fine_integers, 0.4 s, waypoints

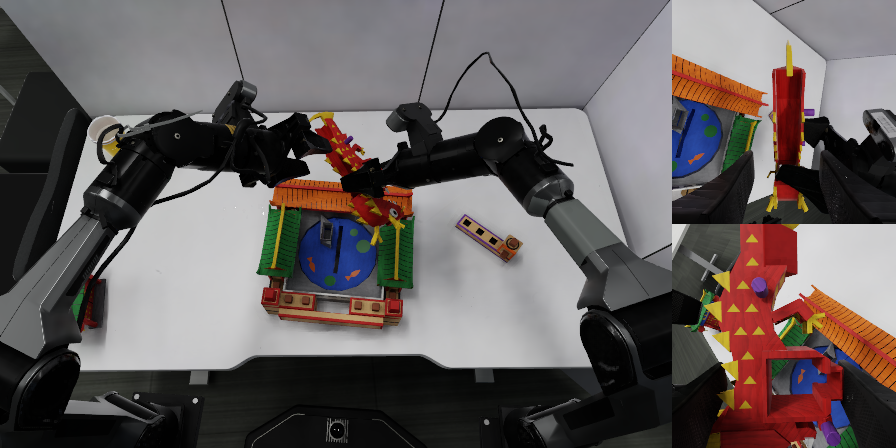R 359 -36 261, 17 78 -60, 57 -58 -59, 80. L 357 45 322, 34 -69 -64, 16 -63 76, 49. Camera 2 -5 852, 42 2 -91, 1 -100 -2
35933,-3586,26110,-21897,-5954,-5255,8034,35717,4468,32161,22560,3756,3160,4881

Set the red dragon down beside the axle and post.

35945,-3518,26212,-21881,-5964,-5273,3980,37137,2266,30210,22556,3751,3167,4854
